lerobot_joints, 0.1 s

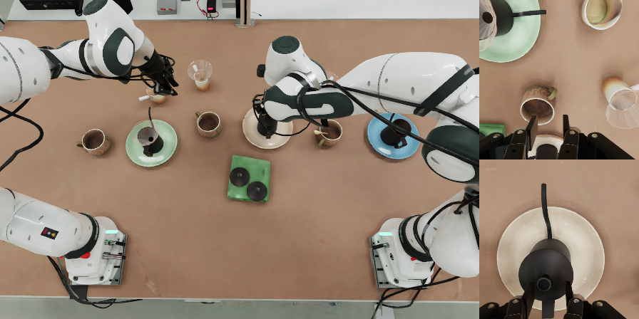R joints 50 22 -4 -113 4 135 43, 421 -89 120, -1 0 -100, 1 -100 0, 40. L joints -19 1 -6 -131 -23 137 -97, 476 251 208, 0 -31 -95, 100 -3 1, 34. Camera -92 12 1041, 35 1 -94, 1 -100 -1
{"right_j1.pos": 49.6, "right_j2.pos": 21.6, "right_j3.pos": -4.4, "right_j4.pos": -113.5, "right_j5.pos": 3.7, "right_j6.pos": 134.9, "right_j7.pos": 42.9, "right_grip.pos": 45, "left_j1.pos": -19.2, "left_j2.pos": 0.6, "left_j3.pos": -6.2, "left_j4.pos": -130.9, "left_j5.pos": -23.2, "left_j6.pos": 137.0, "left_j7.pos": -96.7, "left_grip.pos": 38}

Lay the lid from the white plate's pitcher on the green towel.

{"right_j1.pos": 49.9, "right_j2.pos": 23.2, "right_j3.pos": -4.6, "right_j4.pos": -111.7, "right_j5.pos": 3.1, "right_j6.pos": 135.0, "right_j7.pos": 43.3, "right_grip.pos": 44, "left_j1.pos": -19.1, "left_j2.pos": 1.8, "left_j3.pos": -6.2, "left_j4.pos": -129.3, "left_j5.pos": -25.7, "left_j6.pos": 137.1, "left_j7.pos": -97.7, "left_grip.pos": 38}
